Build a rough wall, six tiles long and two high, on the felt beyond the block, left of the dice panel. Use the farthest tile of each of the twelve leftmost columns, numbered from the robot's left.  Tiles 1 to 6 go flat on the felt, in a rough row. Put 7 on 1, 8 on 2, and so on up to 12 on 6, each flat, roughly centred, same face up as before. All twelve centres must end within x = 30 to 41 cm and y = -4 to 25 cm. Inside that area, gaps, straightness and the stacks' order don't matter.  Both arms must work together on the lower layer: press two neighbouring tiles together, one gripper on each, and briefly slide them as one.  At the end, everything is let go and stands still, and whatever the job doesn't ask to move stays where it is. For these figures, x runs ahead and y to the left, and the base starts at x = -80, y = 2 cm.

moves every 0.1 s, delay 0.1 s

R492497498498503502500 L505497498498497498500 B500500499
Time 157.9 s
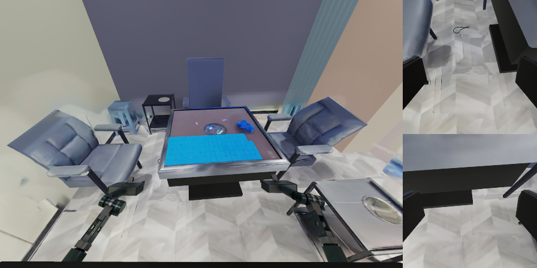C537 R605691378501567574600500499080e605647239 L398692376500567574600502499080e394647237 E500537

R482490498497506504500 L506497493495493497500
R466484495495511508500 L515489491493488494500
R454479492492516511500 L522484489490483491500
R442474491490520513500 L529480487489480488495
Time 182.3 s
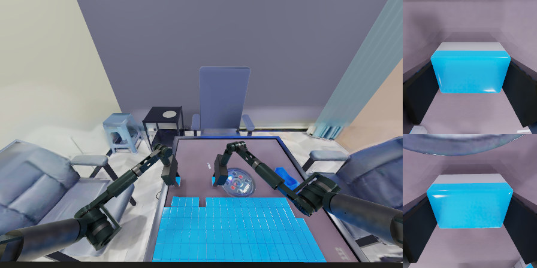C537 R520689375478598500499500400051e585614305 L463689375522598501500500600051e406624300 E500537

R500503500501501500514 L500503500500499500514e494497504
R500501500501501500514 L500501500500499500514e492496505
R500494499500500500505 L498494501500500501505
R500487500 L500488500
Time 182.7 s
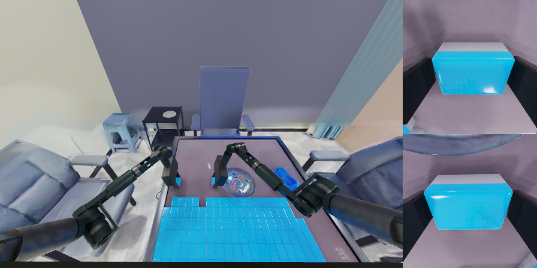C537 R520690375478598500499500400065e585614305 L463690375522598500499500600064e405623300 E500537

R500482501 L501482501
R500479500 L500479500
R494487495 L501486495
R488496490500500501500 L501496489500500499500
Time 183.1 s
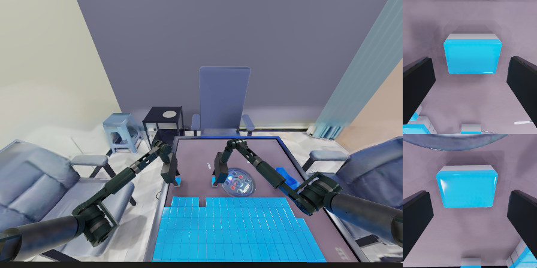C537 R519682374478598501498500400065e586614304 L463681374522598501499499600064e403623300 E500537

R476500478500500502500 L502501478500501498500e486512487
R468501470500500503500 L502502470500501497500e484517481
R461501464500499503500 L502502465500501497500
R458501462500500503500 L503501462500500497500
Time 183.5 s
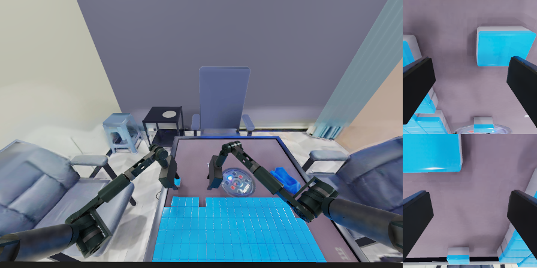C537 R509682365475597501498500400065e584618301 L464682365525597500500500600064e399628295 E500537

R459501462500500503500 L503501463500500497500
R463501465500499503500 L503502465499501497500
R473501474 L503503474
R481502482500500501500 L502504482
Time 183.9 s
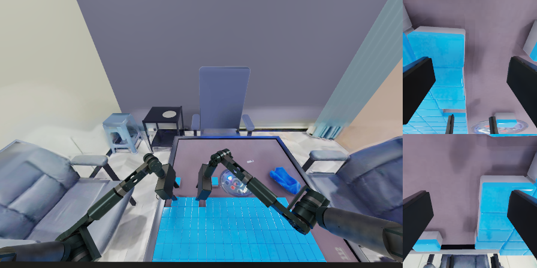C537 R492683349471596501499500400065e579623295 L465682349529596499500500600064e395635285 E500537

R491501492 L500502492
R497500497 L500501497
hold
hold
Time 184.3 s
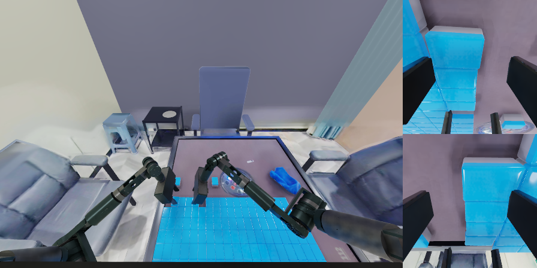C537 R490683347471596501498500400065e577624293 L466682347529596499500501600064e394637283 E500537

hold
R501505500499501501500 L501505502501503499500
R501510500 L502511503501507499500
R502509499 L499511501500505500500
R502506499 L499507500
R502503503 L498504503
